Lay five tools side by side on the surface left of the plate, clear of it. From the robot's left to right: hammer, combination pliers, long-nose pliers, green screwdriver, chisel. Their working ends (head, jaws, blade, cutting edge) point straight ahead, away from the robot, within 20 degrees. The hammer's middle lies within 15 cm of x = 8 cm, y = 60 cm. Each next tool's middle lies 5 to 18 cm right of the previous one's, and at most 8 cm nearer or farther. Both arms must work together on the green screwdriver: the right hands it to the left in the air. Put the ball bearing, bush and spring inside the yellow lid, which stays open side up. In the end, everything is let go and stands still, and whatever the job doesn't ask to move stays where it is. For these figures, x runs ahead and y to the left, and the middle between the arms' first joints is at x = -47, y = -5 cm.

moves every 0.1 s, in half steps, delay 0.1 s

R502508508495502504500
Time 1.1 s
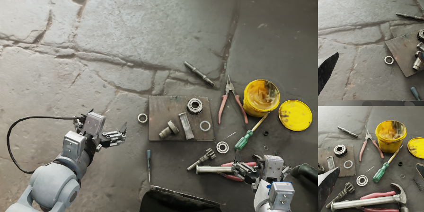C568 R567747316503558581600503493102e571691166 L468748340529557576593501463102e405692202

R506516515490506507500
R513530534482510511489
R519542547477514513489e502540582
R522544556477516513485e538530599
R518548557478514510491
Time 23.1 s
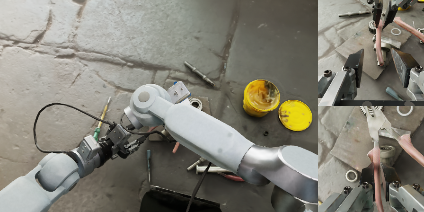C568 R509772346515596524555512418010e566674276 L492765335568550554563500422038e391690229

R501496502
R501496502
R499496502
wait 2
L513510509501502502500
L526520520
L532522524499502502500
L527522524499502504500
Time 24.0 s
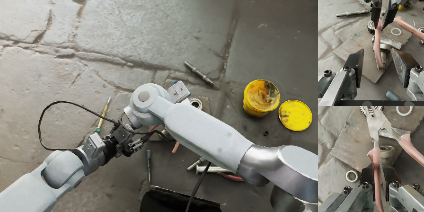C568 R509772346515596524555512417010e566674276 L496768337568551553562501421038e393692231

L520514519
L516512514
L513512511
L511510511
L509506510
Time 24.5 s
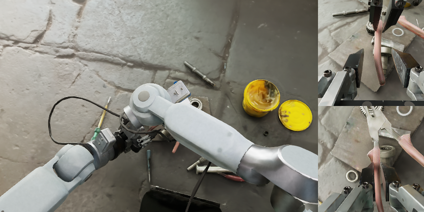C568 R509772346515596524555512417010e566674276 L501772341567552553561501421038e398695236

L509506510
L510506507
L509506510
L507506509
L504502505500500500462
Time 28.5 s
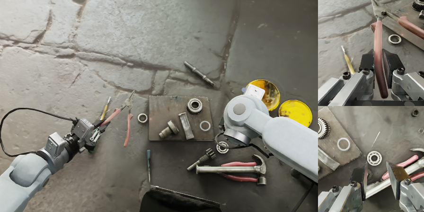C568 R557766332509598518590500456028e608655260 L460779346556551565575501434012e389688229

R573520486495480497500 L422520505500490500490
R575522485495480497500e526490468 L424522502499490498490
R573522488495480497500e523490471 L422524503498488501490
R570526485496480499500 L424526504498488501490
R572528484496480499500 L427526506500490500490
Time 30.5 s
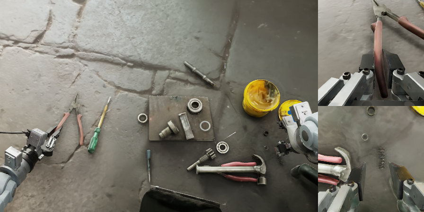C568 R597783324500599510597498524033e615638260 L419799348538550578590500456012e393692231

R513500503 L501504504
R503498503 L503500503
R503498503 L503498503
hold
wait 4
R504520501 L500500500500500500519
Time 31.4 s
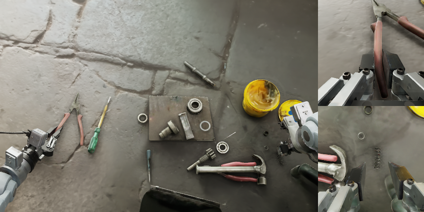C568 R598783324501599510596496527033e613637263 L419800349538550578590500456012e394692232

R507538502500504500500 L500500500500500500519
R504546499 L500500500500500500516
R502542499500506500500e475524522 L499500498500500500506
R501534504e475518523 L507478494
R506532500 L511456489
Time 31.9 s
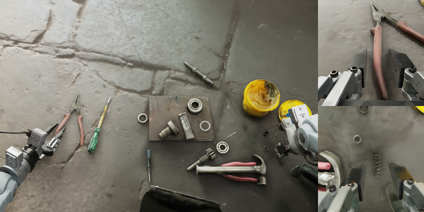C568 R599791325501599510597496524033e609642266 L420799349538550578590500455030e393692231

R506528498 L534450495499504502500
R501526498 L554454502496508507500
R499522498 L570460512496512507500
R500520500e481510514 L574466511496514507500
R500518500e481508516 L574476511494514510500
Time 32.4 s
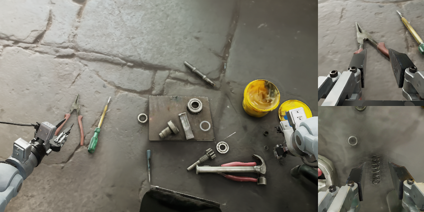C568 R600797325502599510597496523033e606646268 L430789349540555573587503451030e388688227

R502516499 L575474515496514509500
R504508501500500500467 L577476514496512509500
R499506498498500501467 L574482513496512509500
R498502499500500500477 L577482510496514507500
R497502497501500502486 L575484510496514507500
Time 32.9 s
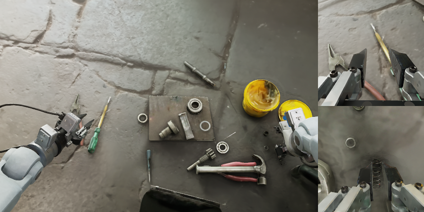C568 R600799326502599510597496524014e603647270 L448785352543562566580508441030e388688232

R497502497501500502486e493494510 L576486506496514507500
R499502496500500500486e491492513 L578488505496514507500
R506480507 L578490503496514507500
R511458518 L577488501495514505500
R524448543507496494490 L578490497495514505500
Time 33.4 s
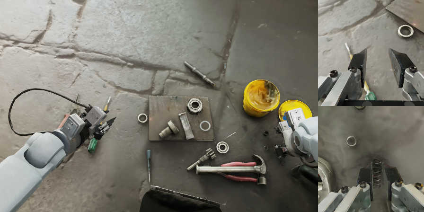C568 R600797326502600509597496524014e602645272 L466782353546568557572510431030e391690239

R533454557511490489490 L579492495496516507500
R532460555513488486490 L579492495495516505500
R526470549511490487490 L577492493495514505500
R520478542509492489490 L574494490495514505500
R519484538510492491490 L577494487495516505500
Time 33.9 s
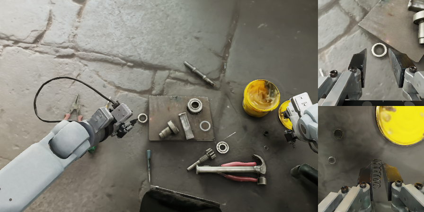C568 R608788337511598518594484531014e603639273 L485781351548573548562510422030e397693247

R526484541509492489490 L575494487495516505505
R528486542507492490490 L575496485497516505505
R525488545507494490490 L572498482497516505500
R526494543507494490490 L570502476495516504500
R523500537507492490490 L570502476495516504500
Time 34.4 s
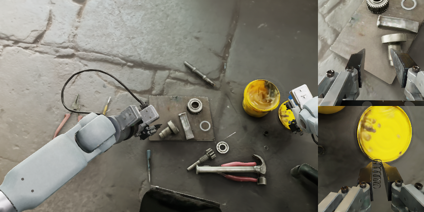C568 R613785347518595526589473536014e600639276 L503780346551577538549510414034e404696255

R524504533507492490490 L566504477495514505500
R521506530507494490490 L565504474495516505500
R518508528507494488490 L567502471497516503500
R516510527507492488490 L565504472497516503500
R513512523507492490490 L563506466495516504500
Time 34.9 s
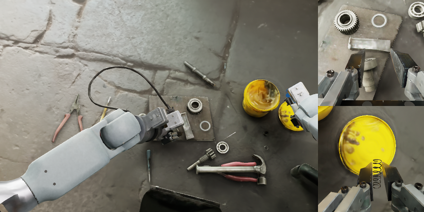C568 R618786355526591532583462540014e596644278 L521780340554580528536508407034e413697262

R513514517507494490490 L563506466495516504500
R511514516507494488490 L561504466497516503500
R508514514505492488490 L560506463497516503500
R506514513506492490490 L557508459496516501500
R507514510507494490490 L557508459496516501500
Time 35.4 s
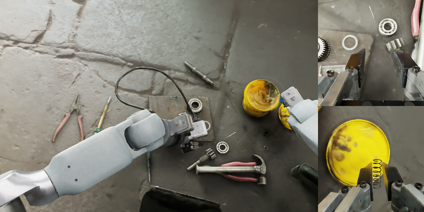C568 R620790359532586539576452543014e592650278 L537780330555581517523505403034e422698268

R504516507506496490490 L555510458496518501500e531494531
R500518506502496493490 L554508456496520501500e532490535
R500510508 L539508468496516501500
R502510508 L532508472498514501505
R502512508 L526508474498516501505
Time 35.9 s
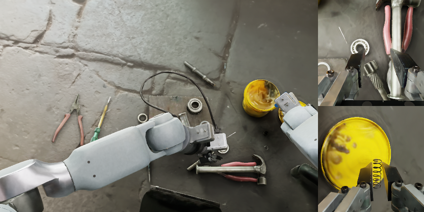C568 R621793359537583542572446544014e588655278 L549781321557582506508501400034e429697274

R500512506e495520491 L523508477498514501500
R500508506e497518490 L519506484
R499508504 L515508486
R499508504 L514508484e508498506
R497504505 L505510488e503496510
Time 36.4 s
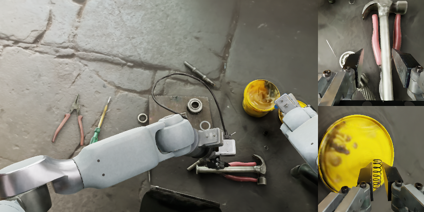C568 R622796360537583542572446544014e587660276 L556781315558581500500500400039e433696276

R496500507 L502508493
R496498507 L505508496
R496498507 L508508492
R493498506 L509508489
R495498505 L506510490
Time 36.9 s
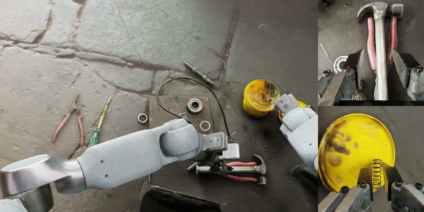C568 R622797360537583542572446544014e586661276 L558782313558581500500501400039e434696277

R497498505 L502508491e500496508
R499498504 L497508497e498494509
R499498502 L495504504
L497502503
L497504503
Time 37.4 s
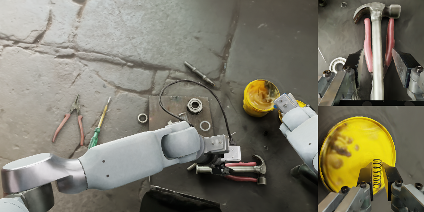C568 R621797361536583543572446544014e586661276 L559783312558582500500500400039e435695278

hold
hold
hold
hold
R500500500502500499514 L514514498498498501500
R502500499502500499509 L528530496
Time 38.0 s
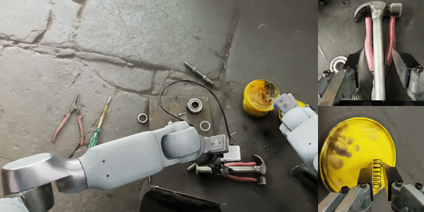C568 R621797361536583543572446544014e586660276 L559783312557582500500500400039e435695278

R499500498500500500507 L532534495500496500500
L523534500
L518530497e527496507
L516528498e525494510
L513522503
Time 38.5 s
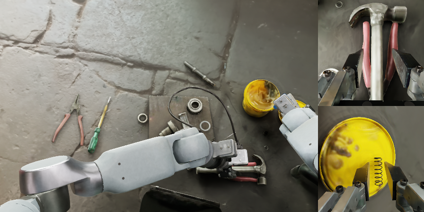C568 R621797360536583543572446544022e586660276 L565791311558582501503500400039e444696277

L513518503
L511516501
L509514502
R492478492 L507512502
R483456484 L507510502e510490514
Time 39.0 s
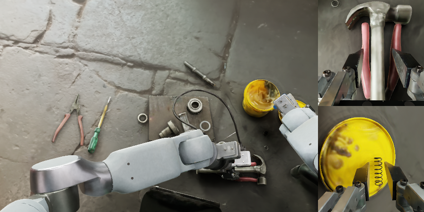C568 R621796360537582543572445543022e588659276 L568795311557582501503500400039e449696278

R462448475496492507500e561426496 L507508502e509490516
R445454467491484513500e561426489 L505508503
R443466466490484515500 L504504501500500500461
R442472470490484515500 L502500499499500498461
R452480470493486510506 L500498500500500500472
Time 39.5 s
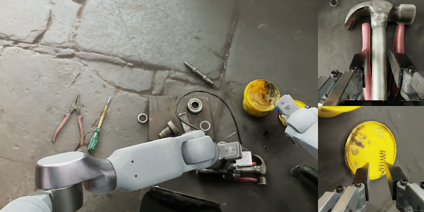C568 R613785354527587542571453553022e599643275 L569797312557582501503500400023e451695279

R461482471494486508506 L501498502500500500483
R459488472494486508506 L502498501500500500483e500492515
R460488474494488508500 L502498501500500500483e500490516
R467492478495490505500 L501488502
R475494484495492504500 L500476500
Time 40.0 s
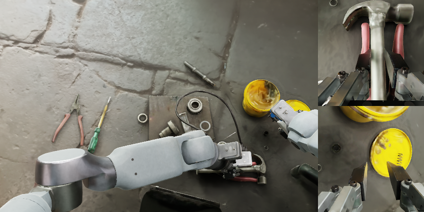C568 R604782347517590539568460562029e603635274 L569797312557582501503500400018e451694281

R471496479495492504500 L495450504499496496490
R464494477495488505500e514488490 L493428506498494494490
R459494472493488506500e514488490 L486422508496492493490e439486521
R461494471493490506505 L481424505495492491490e437484520
R456494475495488505507 L466436513497492490490
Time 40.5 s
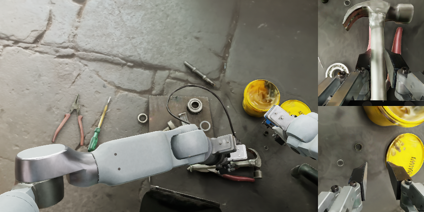C568 R595780341510593536563466570030e605631273 L563786314557582503508498400018e439693283

R457496472495486504506 L457444516495490491490
R459498472493488504500 L456450514494488493490
R457498472493488504500 L454458513494490493490
R457498472494488502500 L454460513495490491490e437478505
R459500472494488502500 L448468514494490493490e438474507
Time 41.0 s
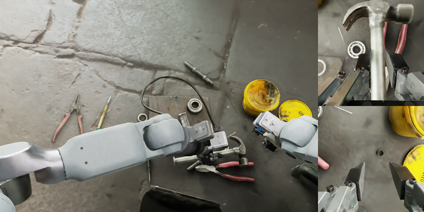C568 R585779335504595532556471578036e605628273 L548777320560580507518494402018e423690282

R459500472494486502505 L446472515495490495490
R459500472494486502505e500498500 L449472518496490493490
R457500472494488502500e500500500 L447476517496490493490
R457502472492490502500 L444482516495488495490
R456504469492488500500 L446482515495488495490e449468502
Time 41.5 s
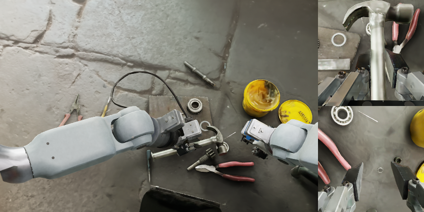C568 R576779329500596528548476584041e604627274 L531773326561579510528491404018e408685281

R457502472494488500500 L449482516495488495490e452464505
R461504473494488500505 L443486520495490497490
R464504475494488500505 L444486522496490495490
R464504477493488498500 L445486519496490495490
R469504478493488498500 L442492516495488495490
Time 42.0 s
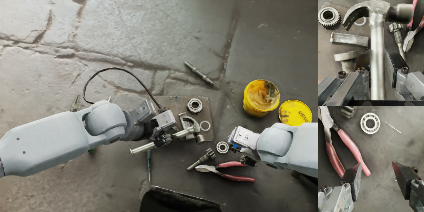C568 R567780323498597523540480589045e602627277 L516771331561578514536488408018e397679279

R472504481493486498500 L445492517495488495490
R476506482493488498500 L445492519495488497490e466470497
R477506484493488496505 L443494520495488497490e466468499
R479506483493488496505 L442496522495488497490
R482504486493488496500 L442496522495488497490
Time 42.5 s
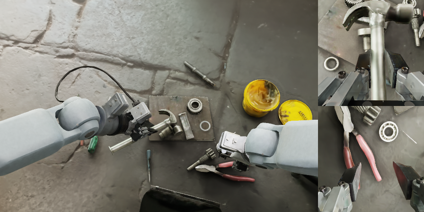C568 R560781318498599517530485594047e597626281 L499771337559579517545485412018e387673277

R486504487493488496500 L440500523496486499490
R487504491492488494500 L438502523498486499490
R490504493494490493500e467496522 L440502523497486497490
R489504497494490493506 L436504524495486497490
R492504494492488494506 L437504526496486499490
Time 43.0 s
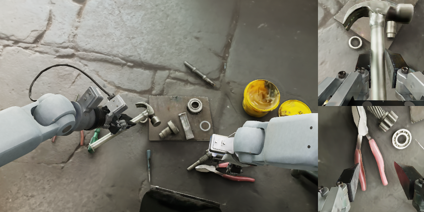C568 R555782315501599510520490597050e590626285 L483772343557579521554483418018e381668273

R493504496492488494500 L437504526498486499490
R493506496492488492500 L439504525498484499490
R493506496492488492500 L436506524496484501490
R491506496492490492500e478512510 L437506526498486501490
R496508495495494495500e490514503 L435506528498486499490
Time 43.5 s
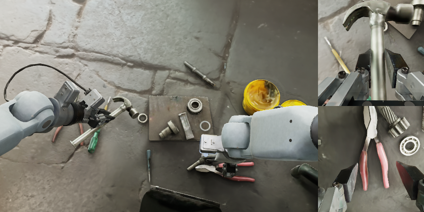C568 R553783313507600502508497600055e582626289 L464775349553581526564482425018e376664271

R491508498498496499500 L433508527498484499490
R495508497 L433508529498484501490
R498506499 L435508528500484500490
R501504498 L435508528500484500490
L435508526498484501490
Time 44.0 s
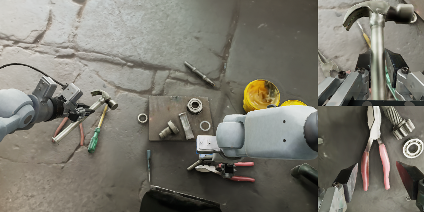C568 R552784312508600500506499600055e580627290 L447778355548582531572483433018e374661269

L433508529499482502490
Re509510495 L434508531501482502490
Re511510495 L433510529502484501490
L431512529502484501490
L431512529501482502490
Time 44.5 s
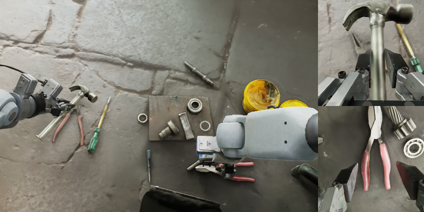C568 R552784312508600500506499600055e581628289 L430781361541583537580486442018e373661268

L433512529501482502490e504512493
L435512528502482501490e506514492
L433514529502482501490
L433514529502484501490
L432514531502482501490
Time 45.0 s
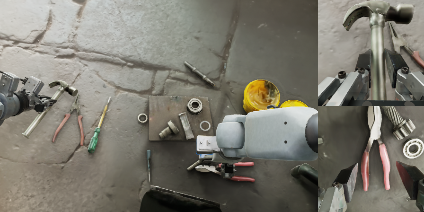C568 R552784312508600500506499600055e581628289 L414786367533584542588489453018e374663267

L433512535505480503490
L437510536505482503490
L439510534507480504490
L443510533507478504490
L459506524505484503490
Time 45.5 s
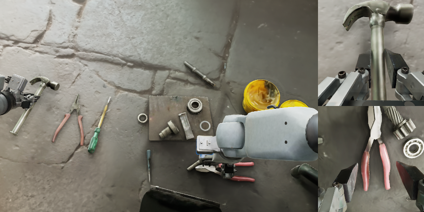C568 R552784312508600500506499600055e581628289 L399790372524584548593494464018e377666267

L467508517505484503490
L469506521507482504490
L476506517507484502490
L478506512504488501490
L480504512504492499490
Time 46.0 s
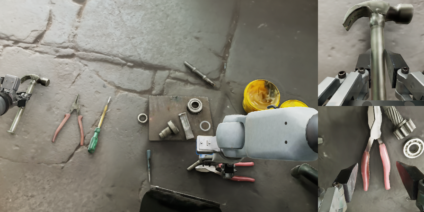C568 R552784312508600500506499600055e581628289 L390794375514583554597499477018e379670267

L481502514504494499490
L485500514
L488498516
L490500515
L489504513
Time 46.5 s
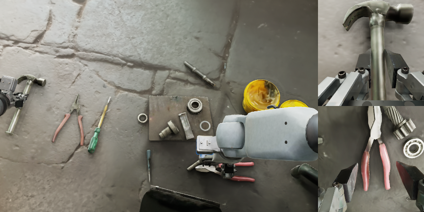C568 R552784312508600500506499600055e581628289 L387796376512582555598499479018e381672268

L493500512
L497494513
L499492511
L501492510
L498494509
L498494509
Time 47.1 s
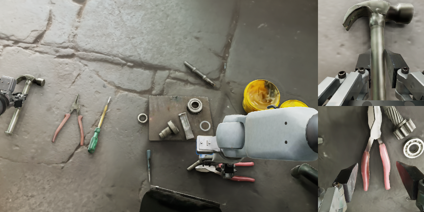C568 R552784312508600500506499600055e581628289 L386797377512582556598500479018e382673269

L498494509
L500496506
L499496502
hold
hold
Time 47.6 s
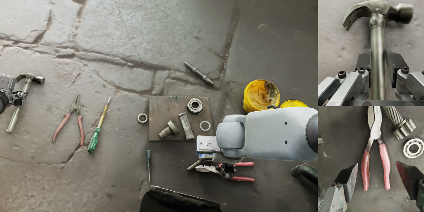C568 R552784312508600500506499600055e581628289 L385796378512582556598499480018e382672269

hold
hold
R496520501499500504500 L502502499500500500520
R494538502500502508500 L502502499500500500520
R498544499501504510500 L499502498498500501517
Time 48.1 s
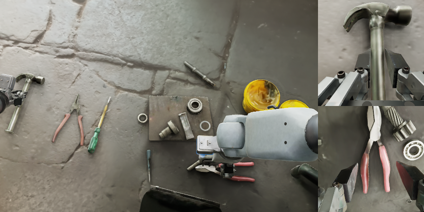C568 R551786312506600500506499600055e582630289 L386796378512581557598499480026e381672269

R498540501501502512500 L499504496498500501505
R499534502500502508500e518538483 L505480488
R500530500e515536486 L509456479
R496526499 L526446468498506501500
R496522501 L546450464498512499500
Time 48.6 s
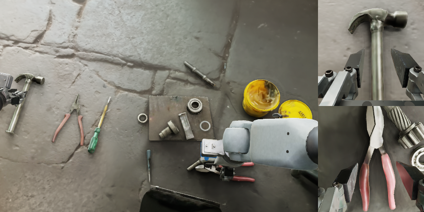C568 R551794312500600500507500600055e584639286 L385791377511582557598500481036e378669267

R499518502 L558460463497514497505
R496518501 L554466464497514497505
R496516499e506522490 L552474465498514499505
R496514499e509522489 L547478468499512498500
R498508499501500502460 L550482470499512498500
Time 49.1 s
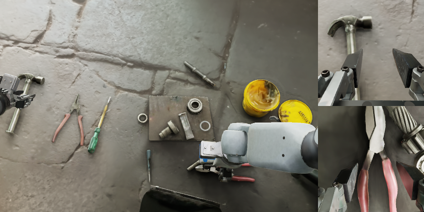C568 R551799312500600500507500600055e584644285 L397780369518582555595499470041e369658261

R498502501500500500460 L548484470498510499500
R498502499500500500460 L550484470498510499505
R499502498500500500460 L549486468498512499505
R499502496500500500460 L549488468498512499505
R497502497500500500460 L548490470498512501500e495496489
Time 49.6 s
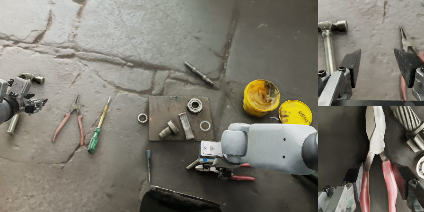C568 R551800313500600501507499600041e585645284 L409774364524582553592497462046e366653260

R498490499 L541494474500510500500e497500488
R498480499e517490493 L532494481499506498500
R494458502500508500490e529478492 L533494478499508498500
R488442510501518502490 L541490476500510500500
R477442515501528504490 L548492472500510500505
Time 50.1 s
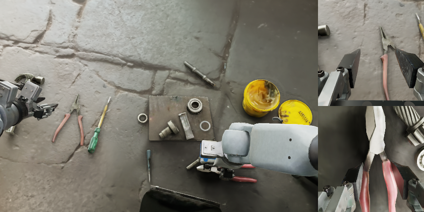C568 R551795312501600500512500599041e588643283 L418771359529581551589497455048e365652258

R476450517502536501490 L552492469498512499505
R473456516502538501490 L550494470498512499505
R469458517501538502490e503480503 L550492472499512498500
R468462519501538502490e494478510 L553494473499512498500
R470462525502536499490 L550494472500510500500
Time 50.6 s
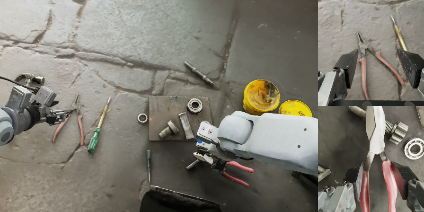C568 R546785314500600499544501590041e593639281 L431768353535580548584495447054e365651258

R467466524502536499490 L549496474502510499505
R463470523502536501490e475474522 L555494472501512498505
R463474523502536499490 L552498471499512498505
R468476526502536499490 L552496471499510498500
R461478525502536499490e477492515 L553494475501510498500
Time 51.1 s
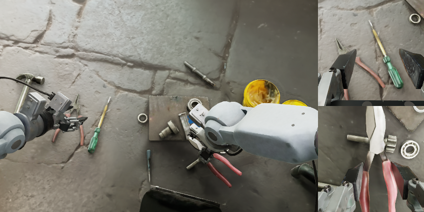C568 R539778319500600500573500569041e589635284 L443766348540579546579495439059e365652258

R459480526502536499490e470490519 L553494475501512498500
R460482530502536499490 L551496475501512498500
R465484532502538499490 L551496475501510498500e509522493
R461486532502538501490 L553496475499510498506e509524493
R457490526502538501490e470504512 L553496475499510498506
